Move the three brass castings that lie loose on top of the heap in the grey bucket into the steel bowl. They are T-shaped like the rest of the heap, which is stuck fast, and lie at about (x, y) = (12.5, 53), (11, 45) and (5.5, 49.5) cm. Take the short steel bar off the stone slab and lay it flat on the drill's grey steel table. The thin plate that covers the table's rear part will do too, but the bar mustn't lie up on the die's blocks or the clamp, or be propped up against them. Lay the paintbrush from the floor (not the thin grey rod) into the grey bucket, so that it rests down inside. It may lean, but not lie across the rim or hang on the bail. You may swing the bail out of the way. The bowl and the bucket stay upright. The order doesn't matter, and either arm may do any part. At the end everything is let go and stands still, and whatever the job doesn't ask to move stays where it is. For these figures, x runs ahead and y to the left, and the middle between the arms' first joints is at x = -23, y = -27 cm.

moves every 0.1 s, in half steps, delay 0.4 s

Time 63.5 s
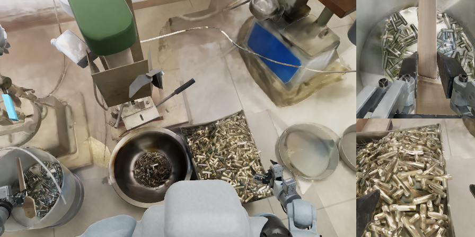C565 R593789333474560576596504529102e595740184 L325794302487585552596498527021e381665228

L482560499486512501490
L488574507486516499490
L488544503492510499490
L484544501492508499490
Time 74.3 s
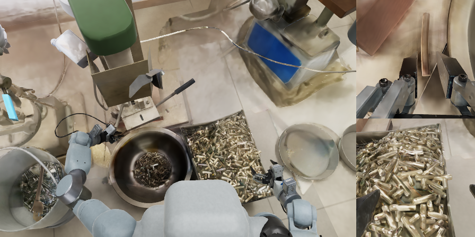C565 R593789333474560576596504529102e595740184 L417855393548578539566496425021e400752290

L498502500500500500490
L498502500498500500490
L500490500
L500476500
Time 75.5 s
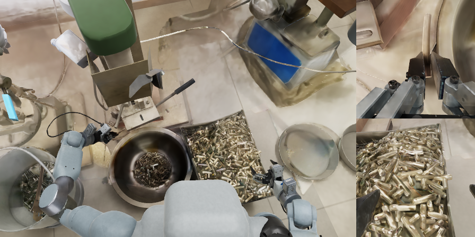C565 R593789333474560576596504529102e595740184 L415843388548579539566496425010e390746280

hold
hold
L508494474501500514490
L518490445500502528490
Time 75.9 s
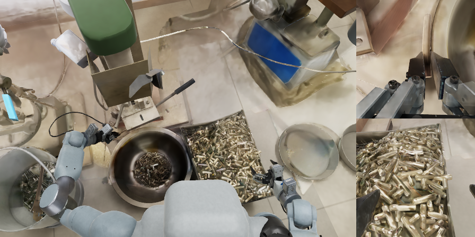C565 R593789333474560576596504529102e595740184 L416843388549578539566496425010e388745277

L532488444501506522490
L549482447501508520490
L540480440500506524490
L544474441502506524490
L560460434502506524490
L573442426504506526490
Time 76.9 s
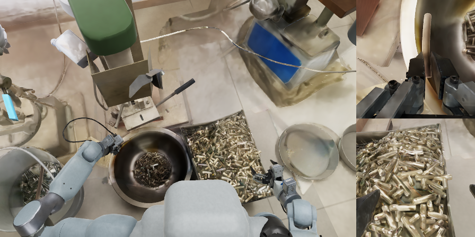C565 R593789333474560576596504529102e595740184 L425834366515590541563523426010e377731261

L579400487512502497490
L575400493510502493490
L574396503513500489490
L570398506513500489490
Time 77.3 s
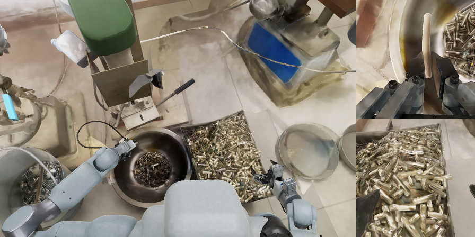C565 R593789333474560576596504529102e595740184 L443814358511588547562530428010e374720259

L570396508513500489490
L567394512515500489490
L563392518515498489490
L561394520513498489490
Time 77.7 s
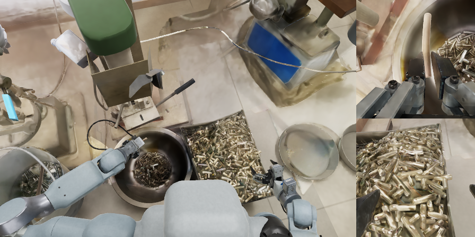C565 R593789333474560576596504529102e595740184 L455797358517583552565531431010e372710263

L544392537514498493490
L527394550516496495490
L494430560512494503490
L474468556506494506490e508466527
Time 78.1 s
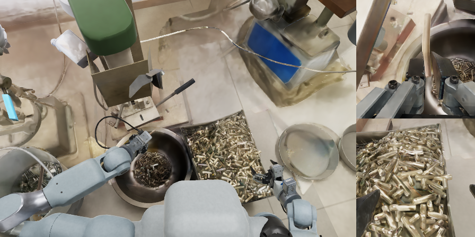C565 R593789333474560576596504529102e595740184 L468774362522577560570530435010e372702268

L463488552504492506490
L467492542504494504490
L480496527
L487508519e505480512
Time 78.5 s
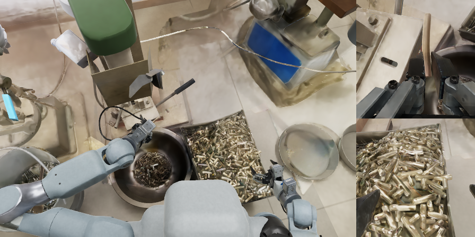C565 R593789333474560576596504529102e595740184 L468763370520573565572534440010e373697273

L493516514e505478514
L491518511
L493510510
L495508508
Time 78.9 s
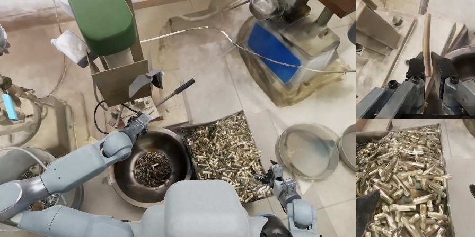C565 R593789333474560576596504529102e595740184 L464763376517572567573536442010e374694275

L498512506e505484512
L500514504e507480514
L496508506
L494504508
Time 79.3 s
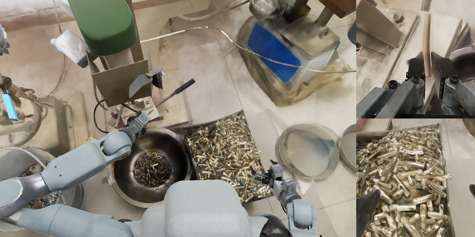C565 R593789333474560576596504529102e595740184 L463764378517572567573537442010e374692276

L496500506500498502514
L500496504500500502514e505480508
L500494504502500502512e506480506
L498496502500500500505
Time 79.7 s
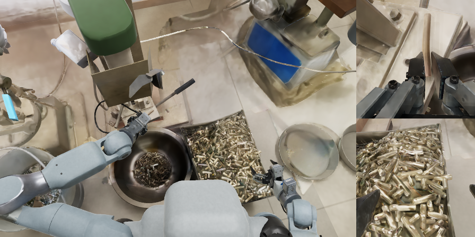C565 R593789333474560576596504529102e595740184 L463767378517572567573537442010e375689278

hold
hold
hold
hold
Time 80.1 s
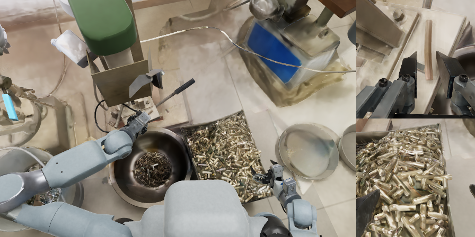C565 R593789333474560576596504529102e595740184 L463766378516572567573537442023e376688278

L496470476
L493440451
L503428428502502500540
L507436418504502500540
L505466446502502500536
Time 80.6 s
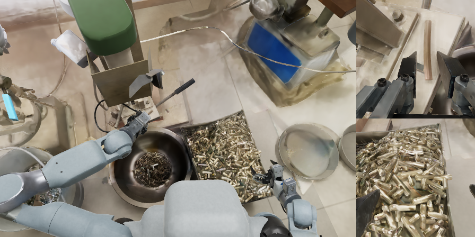C565 R593789333474560576596504529102e595740184 L461763375516573566573537442023e374687273

L503486480502502500517
L500498498500500500507
hold
hold
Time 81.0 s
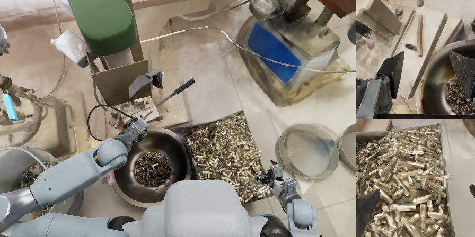C565 R593789333474560576596504529102e595740184 L462754364516573567573537442062e372686264

hold
hold
hold
hold
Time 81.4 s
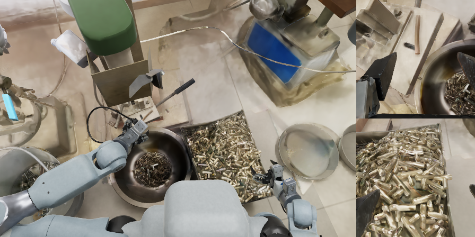C565 R593789333474560576596504529102e595740184 L462754363516573567573537442069e372686262

hold
hold
hold
hold
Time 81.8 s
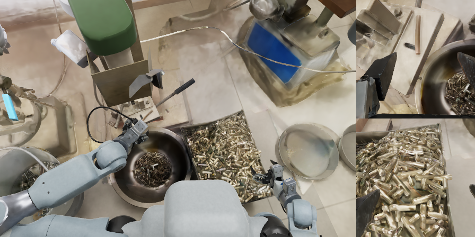C565 R593789333474560576596504529102e595740184 L462754364516573567573537442069e372686262

hold
hold
hold
hold
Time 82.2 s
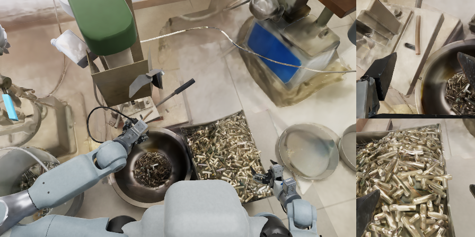C565 R593789333474560576596504529102e595740184 L462753364516573567573537442069e372685262

done
